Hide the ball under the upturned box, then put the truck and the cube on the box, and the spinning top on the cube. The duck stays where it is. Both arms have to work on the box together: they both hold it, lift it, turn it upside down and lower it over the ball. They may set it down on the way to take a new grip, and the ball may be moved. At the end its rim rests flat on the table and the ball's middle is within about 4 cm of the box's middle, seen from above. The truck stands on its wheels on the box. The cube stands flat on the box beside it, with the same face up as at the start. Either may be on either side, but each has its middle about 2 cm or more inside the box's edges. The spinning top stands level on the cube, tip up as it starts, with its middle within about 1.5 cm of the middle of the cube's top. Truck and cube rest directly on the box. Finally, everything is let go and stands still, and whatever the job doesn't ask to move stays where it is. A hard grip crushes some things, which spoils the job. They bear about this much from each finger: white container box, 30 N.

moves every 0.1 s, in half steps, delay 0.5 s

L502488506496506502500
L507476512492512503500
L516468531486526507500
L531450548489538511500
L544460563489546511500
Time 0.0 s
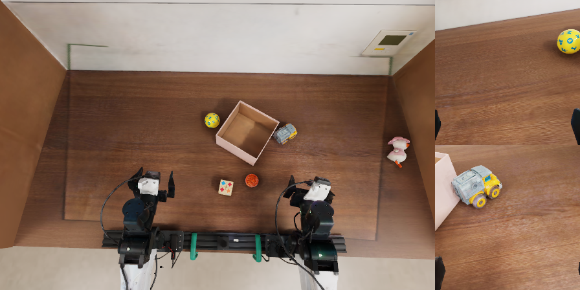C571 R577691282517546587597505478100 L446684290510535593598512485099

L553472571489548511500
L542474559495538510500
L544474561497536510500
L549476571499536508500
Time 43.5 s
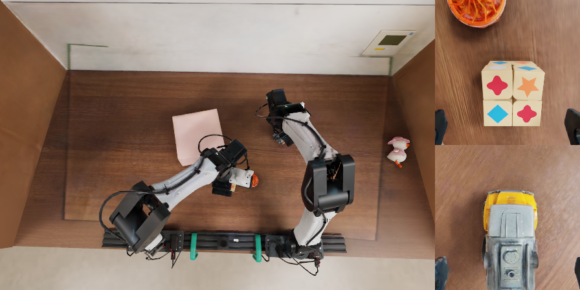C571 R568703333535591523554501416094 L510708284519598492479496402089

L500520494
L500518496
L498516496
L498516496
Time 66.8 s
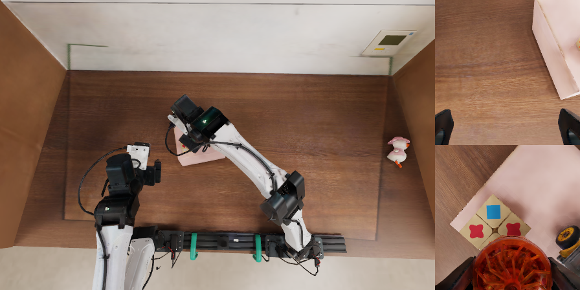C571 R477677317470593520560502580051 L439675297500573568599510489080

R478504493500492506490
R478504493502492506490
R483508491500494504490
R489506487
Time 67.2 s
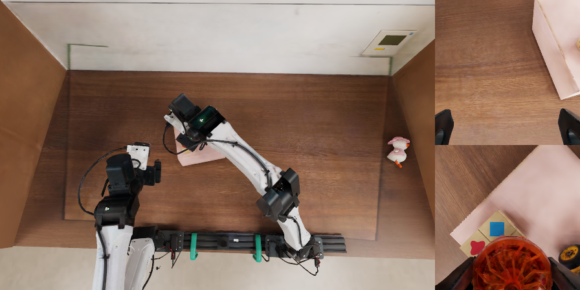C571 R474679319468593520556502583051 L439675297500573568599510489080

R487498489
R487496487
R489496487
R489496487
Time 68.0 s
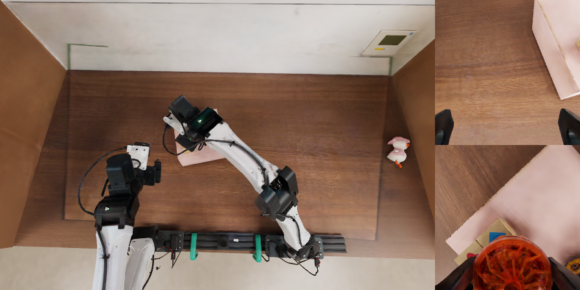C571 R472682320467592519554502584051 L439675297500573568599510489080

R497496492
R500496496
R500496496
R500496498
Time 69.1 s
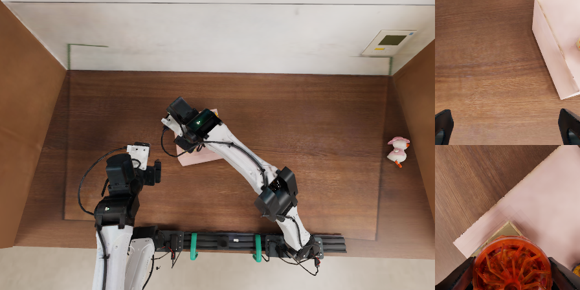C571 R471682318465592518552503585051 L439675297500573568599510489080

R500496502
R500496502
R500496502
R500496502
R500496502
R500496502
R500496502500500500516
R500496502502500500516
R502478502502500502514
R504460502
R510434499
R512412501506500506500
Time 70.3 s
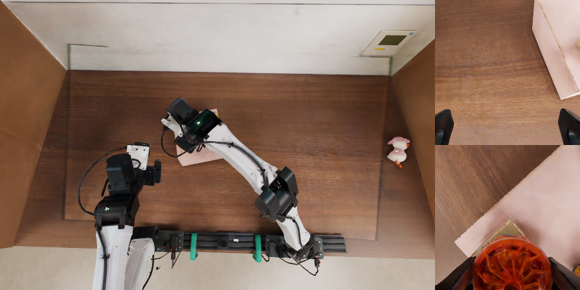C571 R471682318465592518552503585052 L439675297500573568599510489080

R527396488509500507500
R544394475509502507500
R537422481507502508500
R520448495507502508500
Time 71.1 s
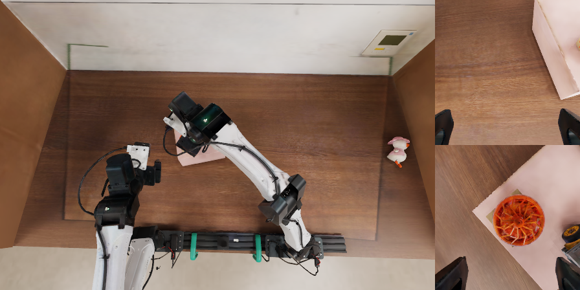C571 R477667312467593516551503586066 L439675297500573568599510489080

R502510506
R502510506
R502510506
R502510506
R502510506
R500510504
R500508502
R500508502
R500508502
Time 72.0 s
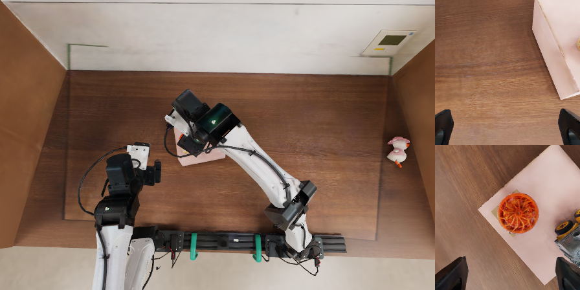C571 R479662311464592519551503586066 L439675297500573568599510489080

R500506500
hold
hold
hold
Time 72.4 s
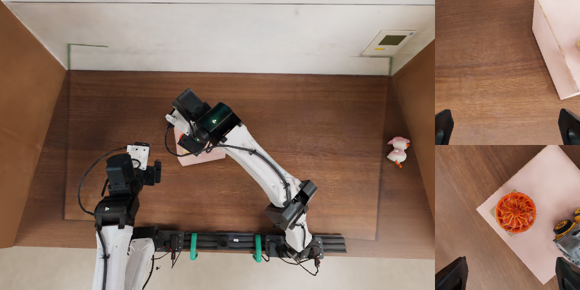C571 R479662311464592519552503586066 L439675297500573568599510489080

hold
hold
hold
hold
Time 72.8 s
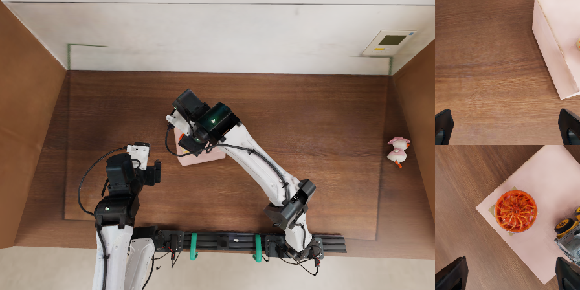C571 R479663311465592518552503586066 L439675297500573568599510489080

hold
hold
hold
hold
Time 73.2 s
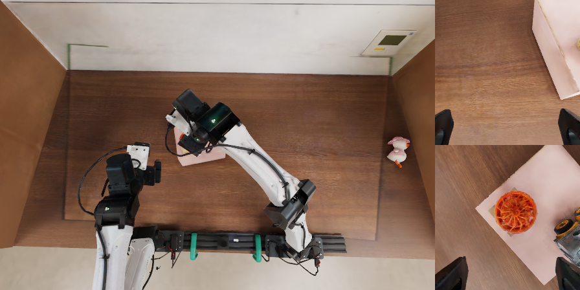C571 R479663311465592518552503586066 L439675297500573568599510489080

hold
hold
hold
hold
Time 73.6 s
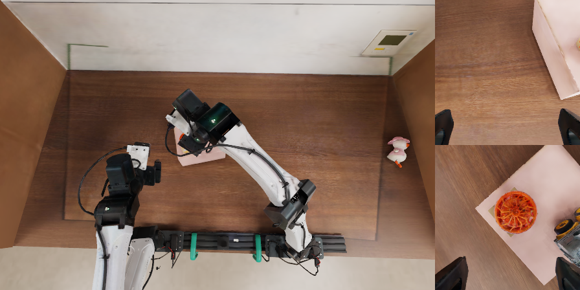C571 R479663311465592518552503586066 L439675297500573568599510489080

done
